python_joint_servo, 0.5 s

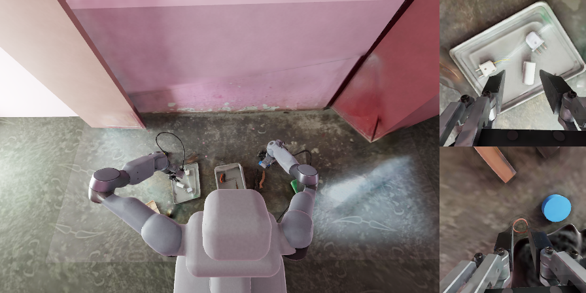R joints -9 64 -64 38 -30 23 -46, 530 -299 21, 4 -3 -100, 67 74 0, 18. L joints -21 -32 101 -85 -16 -3 41, 391 306 160, -4 -24 -97, -94 33 -4, 42. Camera -27 28 1550, 42 1 -91, -1 -100 -2
right.servo_j([-0.150, 1.116, -1.120, 0.662, -0.529, 0.407, -0.800])
right.gripper.move(0.018)
left.servo_j([-0.370, -0.562, 1.759, -1.489, -0.281, -0.059, 0.708])
left.gripper.move(0.042)

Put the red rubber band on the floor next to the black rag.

right.servo_j([-0.156, 1.128, -1.124, 0.639, -0.533, 0.412, -0.792])
right.gripper.move(0.000)
left.gripper.move(0.043)
